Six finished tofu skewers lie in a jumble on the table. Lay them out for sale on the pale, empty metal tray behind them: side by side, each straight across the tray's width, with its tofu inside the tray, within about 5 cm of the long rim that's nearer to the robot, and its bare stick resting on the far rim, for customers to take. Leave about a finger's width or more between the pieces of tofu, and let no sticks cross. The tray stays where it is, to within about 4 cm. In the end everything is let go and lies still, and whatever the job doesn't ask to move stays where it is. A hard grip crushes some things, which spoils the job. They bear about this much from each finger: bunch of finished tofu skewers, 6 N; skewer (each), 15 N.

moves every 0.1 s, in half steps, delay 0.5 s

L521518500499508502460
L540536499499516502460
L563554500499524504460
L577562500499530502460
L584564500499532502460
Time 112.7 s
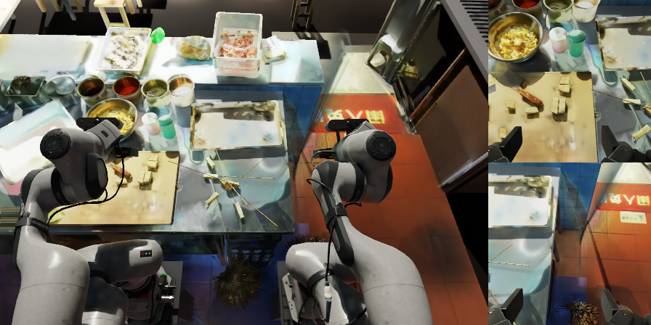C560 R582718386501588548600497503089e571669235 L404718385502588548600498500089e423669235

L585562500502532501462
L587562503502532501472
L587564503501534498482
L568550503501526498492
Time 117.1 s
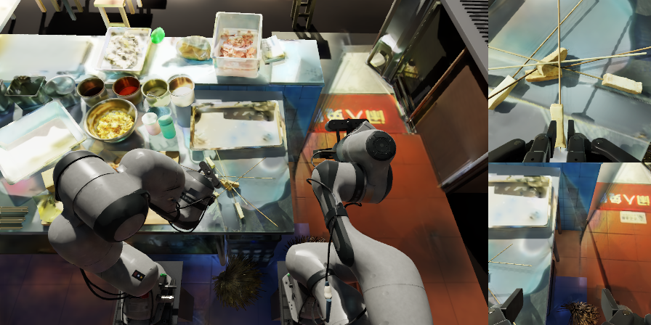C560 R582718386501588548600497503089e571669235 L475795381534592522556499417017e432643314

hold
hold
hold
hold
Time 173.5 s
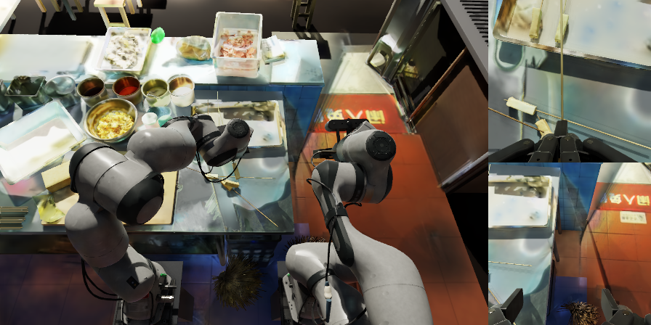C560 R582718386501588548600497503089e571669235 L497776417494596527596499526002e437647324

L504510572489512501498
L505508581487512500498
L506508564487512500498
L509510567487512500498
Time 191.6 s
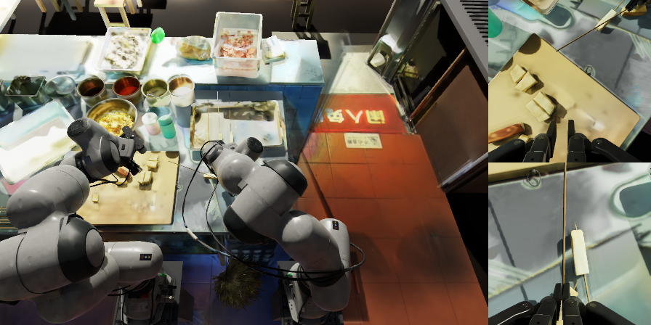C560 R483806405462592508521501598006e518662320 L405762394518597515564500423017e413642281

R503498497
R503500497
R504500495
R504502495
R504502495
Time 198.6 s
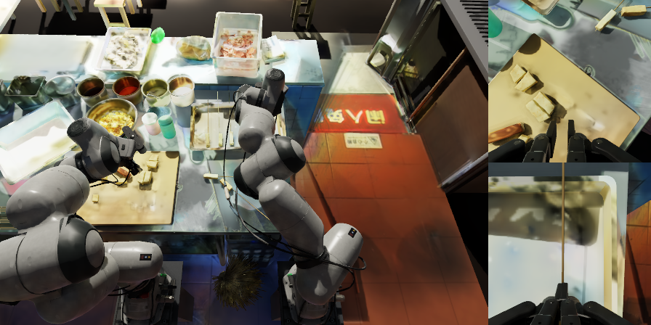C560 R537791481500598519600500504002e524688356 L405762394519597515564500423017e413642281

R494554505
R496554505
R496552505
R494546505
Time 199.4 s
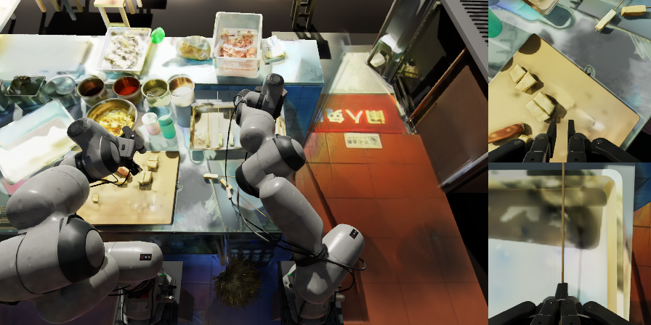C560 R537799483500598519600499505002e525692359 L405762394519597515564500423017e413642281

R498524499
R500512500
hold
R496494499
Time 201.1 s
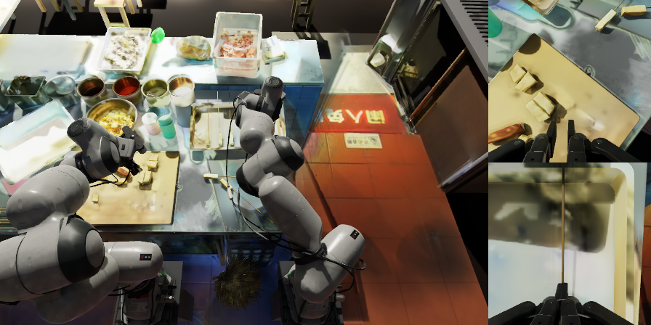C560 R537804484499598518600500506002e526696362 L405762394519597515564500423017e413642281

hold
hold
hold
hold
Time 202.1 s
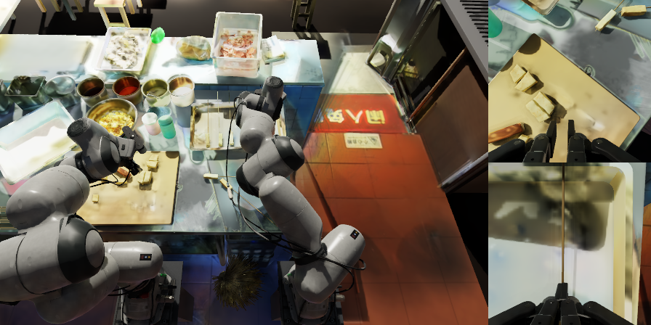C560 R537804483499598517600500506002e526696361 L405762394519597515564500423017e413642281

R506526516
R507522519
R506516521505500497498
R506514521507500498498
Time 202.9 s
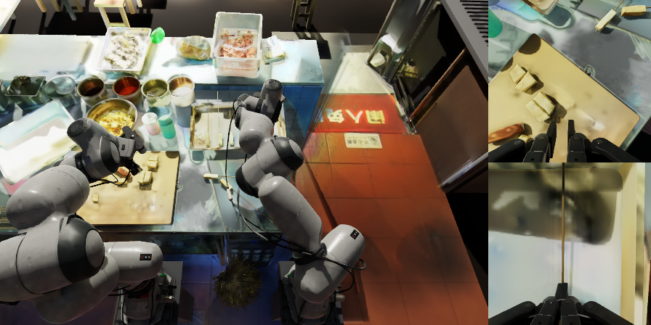C560 R536808481498599515600501506002e525697361 L405762394519597515564500423017e413642281

R500506513
R498502508
R498498506
R498496501
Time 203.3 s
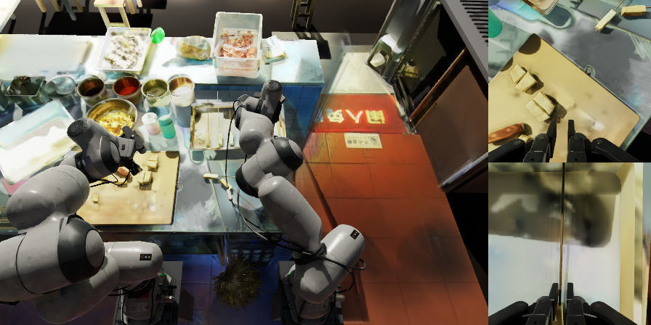C560 R536809482499599517600500506016e525698362 L405762394519597515564500423017e413642281

hold
hold
hold
R499474496
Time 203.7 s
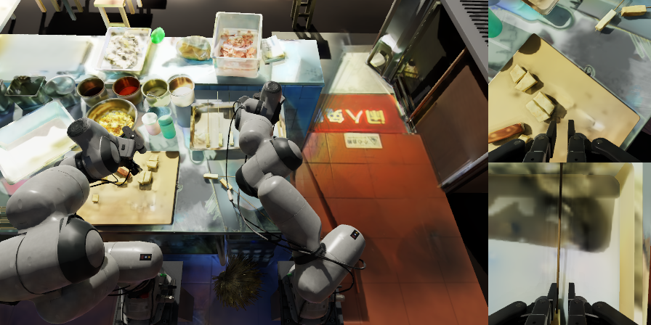C560 R537810484499598518600499506017e525699362 L405762394519597515564500423017e413642281

R499448496
R493408488498508501500
R485376473496514501500
R467388444494528500500
R452414417492540500500e467414430
R460454415492536500500e470432439
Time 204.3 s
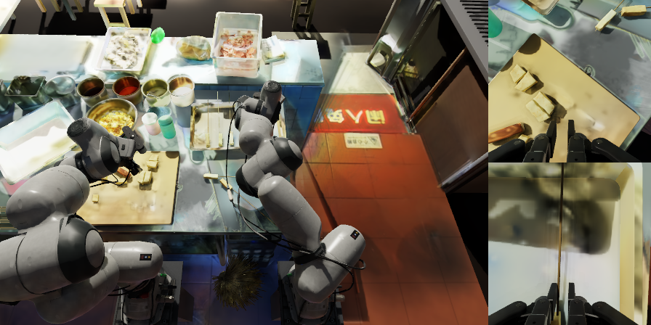C560 R536809485499598519600499506017e525699362 L405762394519597515564500423017e413642281

R459482405490540499500
R464492404492546498500
R479494423493538496500
R472492419495542496500
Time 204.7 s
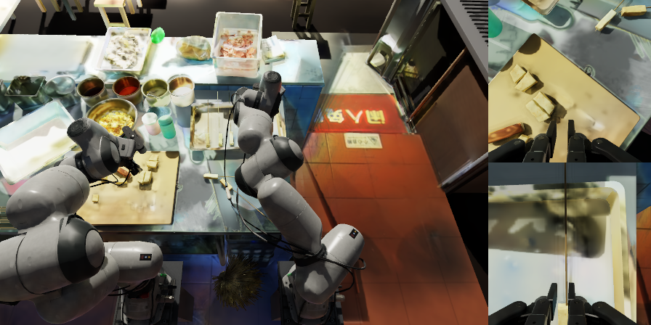C560 R533795486499598521600501499017e524693359 L405762394519597515564500423017e413642281

R467488415495546496500
R479486429495538496500
R471484423494540498500
R467484415494546498500
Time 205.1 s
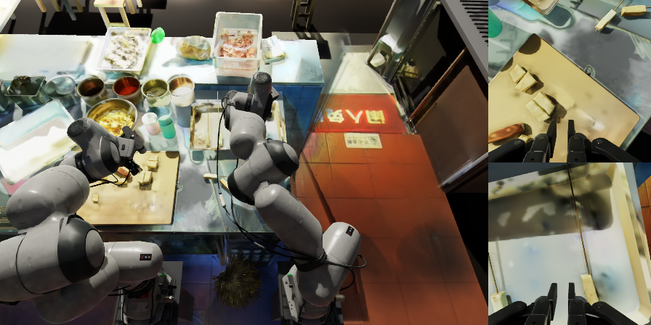C560 R524792475502598518598502478017e518687351 L405762394519597515564500423017e413642281

R478484427494538498500
R471484421494542498500e486462448
R465484414494546500500e489462445
R476484426494538500500
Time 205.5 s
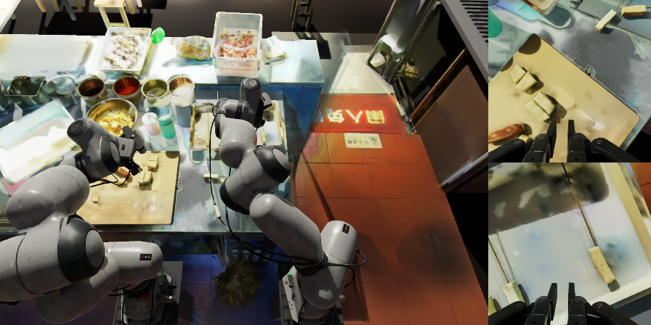C560 R518793468505598517593501463017e513686345 L405762394519597515564500423017e413642281

R469482420494540500500
R467482415494546500500
R478482427494538500500
R471482423494542500500
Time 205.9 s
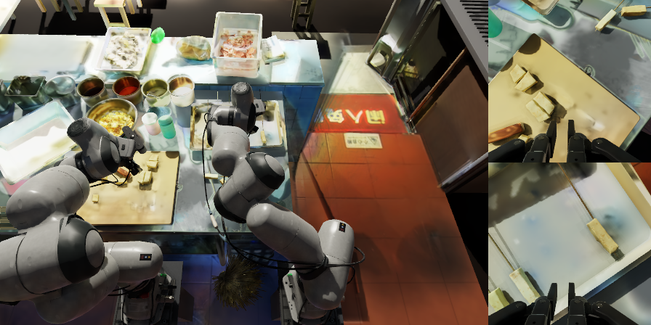C560 R510793459508599515582501443017e509685338 L405762394519597515564500423017e413642281

R466484417494546500500
R475482430494540500500
R468482424496542501500
R464484418496548501500e498470449
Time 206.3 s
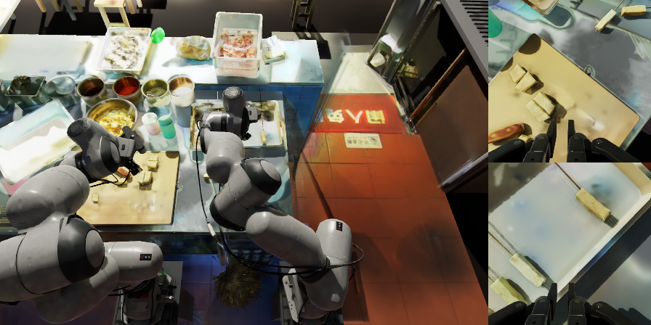C560 R504792452509599512572502431017e506683333 L405762394519597515564500423017e413642281

R475484430496540501500e504470459
R468484424496542501500
R466484419494546500500
R477482431494538500500
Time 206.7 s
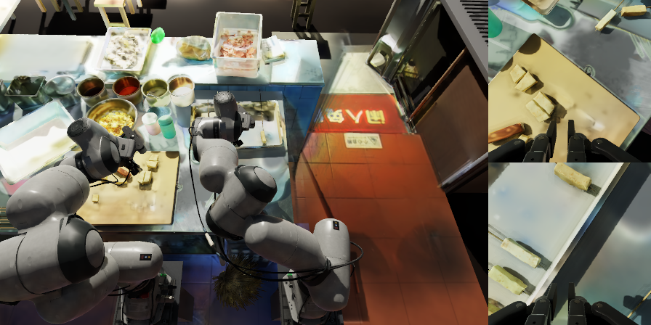C560 R498792444511599509558501418017e504683326 L405762394519597515564500423017e413642281

R470488426496540501500
R467492421496544501500
R471494429495540503500
R470500431495538503500
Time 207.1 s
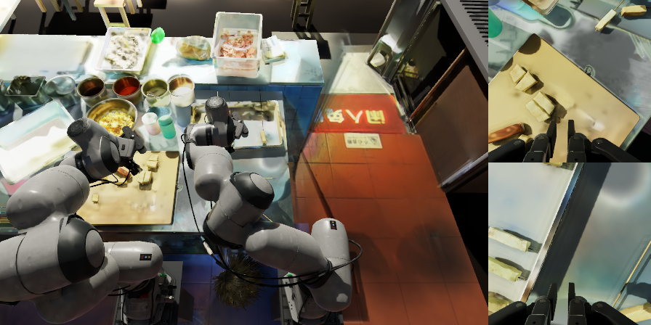C560 R491793436511599507541502409017e502682321 L405762394519597515564500423017e413642281

R475504438497534503500
R479504446497532503500e503484476
R483506451498528501500e504486478
R490502464498522501500
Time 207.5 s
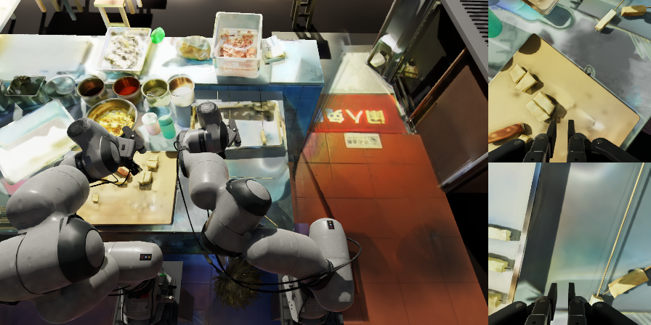C560 R484793428512599504524501403017e500682316 L405762394519597515564500423017e413642281

R493502469498518501500
R494502471498516501500
R493502473498514501500
R494504471498514501500
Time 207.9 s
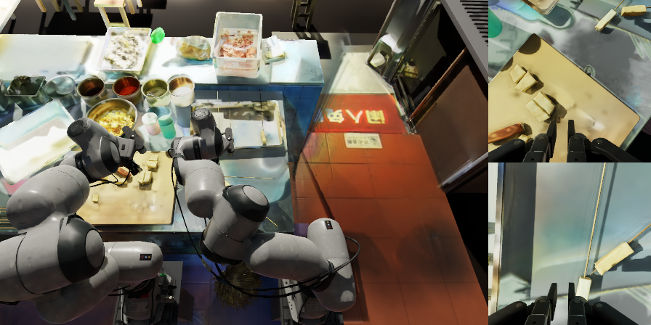C560 R479795421512599502510501400017e499682312 L405762394519597515564500423017e413642281

R493504473498514501500
R493504473498514501500
R495504475498512501500
R499500481499510502500
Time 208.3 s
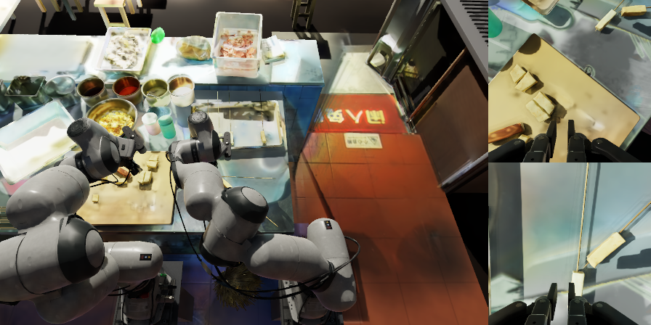C560 R477797418512599501503501400017e499682311 L405762394519597515564500423017e413642281

R503498484500508500500
R506496487500506500500
R505496489500506500500
R505496491
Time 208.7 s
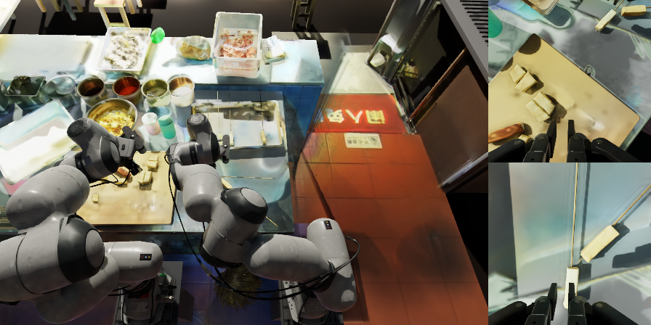C560 R475798415511599500499500400017e499682310 L405762394519597515564500423017e413642281

R505494491
R505494491
R502494492
R502492494
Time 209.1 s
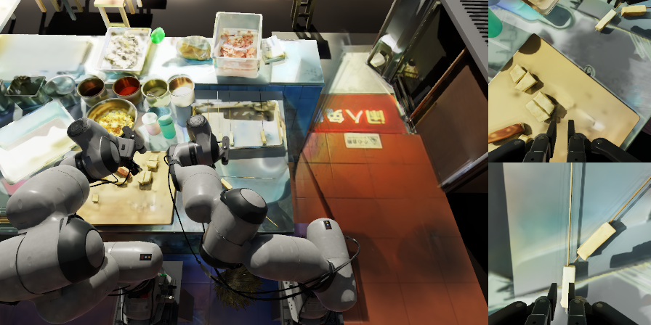C560 R475799414511599500498500400017e499682310 L405762394519597515564500423017e413642281

R501494498
R500494500
R498496499
hold
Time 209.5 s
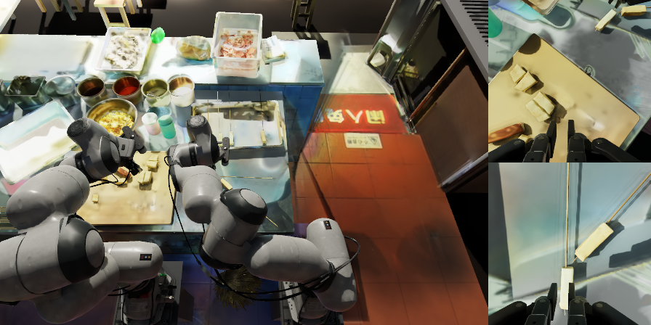C560 R475799414511599500496500400017e499682309 L405762394519597515564500423017e413642281

hold
hold
hold
hold
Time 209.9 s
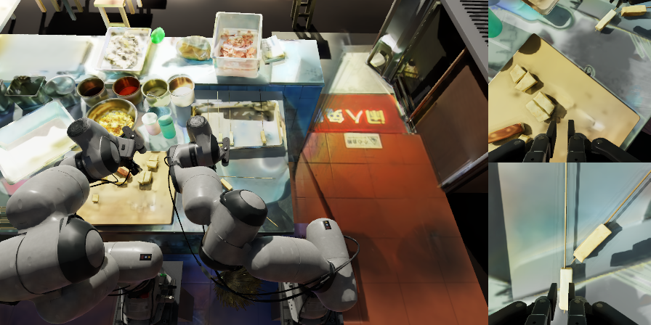C560 R476798413511599500495500400017e499682308 L405762394519597515564500423017e413642281

hold
R519510499
R540516499
R563524498
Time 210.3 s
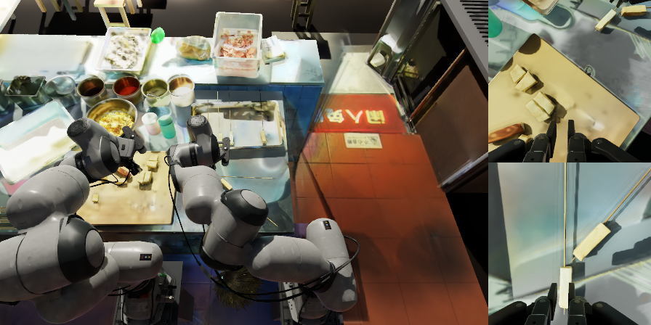C560 R476798413511599500495500400017e499681308 L405762394519597515564500423017e413642281

R576528496
R556520496
R549522496
R540522497
R535524500
R527528502
R518530503
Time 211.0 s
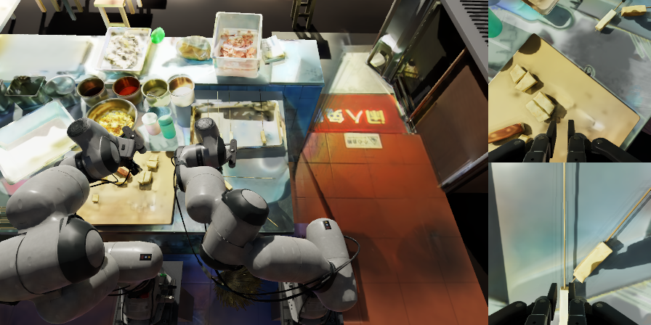C560 R484801413512599499494500400017e499681308 L405762394519597515564500423017e413642281

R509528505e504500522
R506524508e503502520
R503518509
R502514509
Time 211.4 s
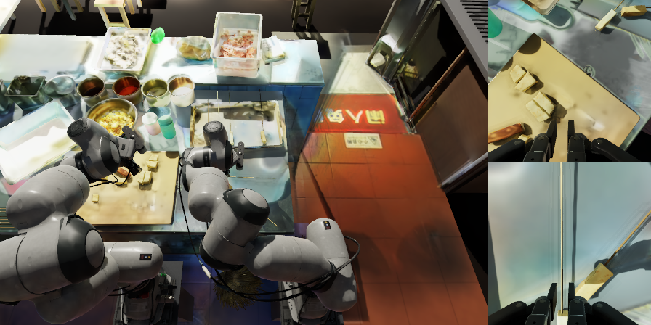C560 R491805412512599499494500400017e500680309 L405762394519597515564500423017e413642281

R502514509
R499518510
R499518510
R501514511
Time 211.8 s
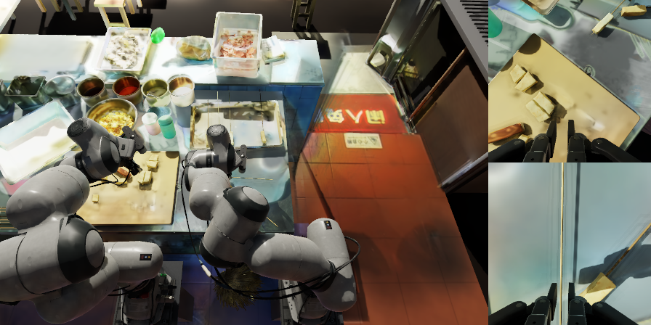C560 R493809411512599499494500400017e499681310 L405762394519597515564500423017e413642281

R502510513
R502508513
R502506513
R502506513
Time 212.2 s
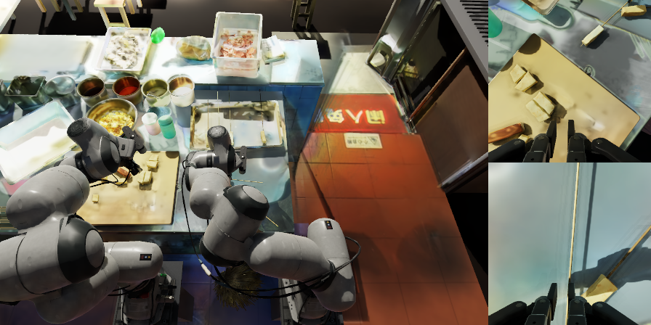C560 R493811411511599499494500400017e499681311 L405762394519597515564500423017e413642281

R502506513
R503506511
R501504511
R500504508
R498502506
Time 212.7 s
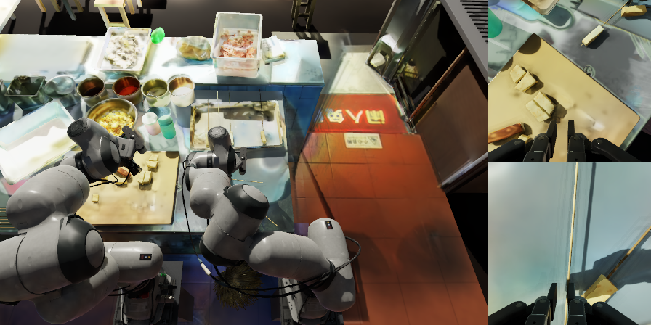C560 R493812411511599499494499400017e499681312 L405762394519597515564500423017e413642281

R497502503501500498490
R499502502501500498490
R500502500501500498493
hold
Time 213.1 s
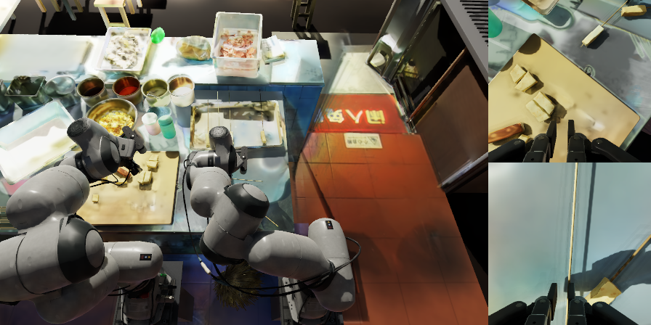C560 R494812412510599499495500400017e500682312 L405762394519597515564500423017e413642281

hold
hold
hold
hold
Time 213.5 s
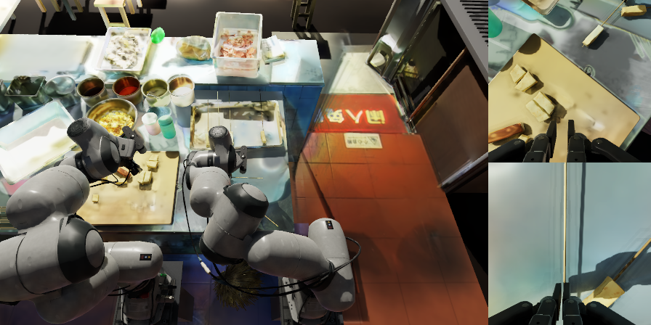C560 R493812412511599500496500400007e499682313 L405762394519597515564500423017e413642281

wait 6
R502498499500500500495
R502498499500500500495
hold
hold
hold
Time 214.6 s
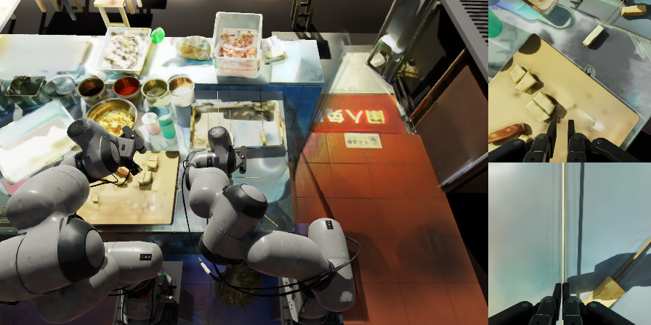C560 R493813412511599500496500400007e499683312 L405762394519597515564500423017e413642281

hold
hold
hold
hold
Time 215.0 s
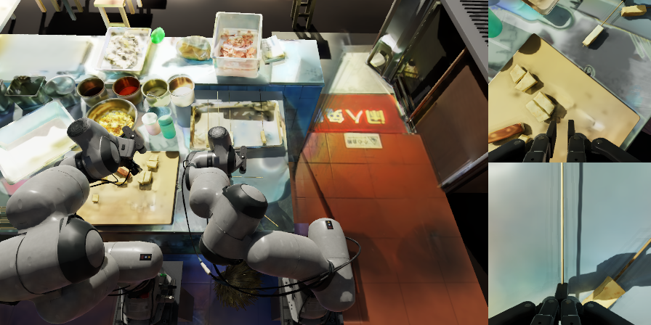C560 R493813412511599500496500400002e499683312 L405762394519597515564500423017e413642281

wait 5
R500474500
R500450500
R502412507498494501498
R503384509498490501498
R512398531496474501498
R519422547496462501498e544448534
R527458562496450499498e538466555
R530480576496446499498
R524492587499442498498
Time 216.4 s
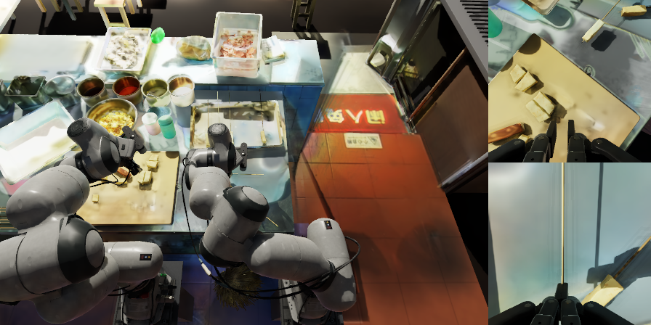C560 R494804415512599501497502400002e500680311 L405762394519597515564500423017e413642281

R518496593501442498498
R516496594501440498498
R516496594501440498498
R517498597503440497498
